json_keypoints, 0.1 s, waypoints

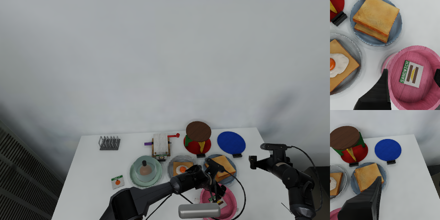R 262 -364 266, 71 -9 -70, -11 -99 1, 98. L 202 -152 160, 17 -45 -88, -74 -65 19, 78. Camera -101 59 959, 70 -2 -71, -5 -100 -2
{"right": {"points": [176.7, -353.0, 349.9, 268.7, -305.4, 265.4, 255.4, -422.4, 267.1]}, "left": {"points": [181.6, -98.2, 265.5, 166.0, -183.8, 169.3, 238.6, -119.8, 151.1]}}

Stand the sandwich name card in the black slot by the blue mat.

{"right": {"points": [176.7, -352.8, 350.4, 268.7, -304.7, 265.9, 255.1, -422.8, 267.5]}, "left": {"points": [151.8, -126.1, 258.1, 122.5, -184.9, 146.3, 208.7, -137.2, 142.1]}}
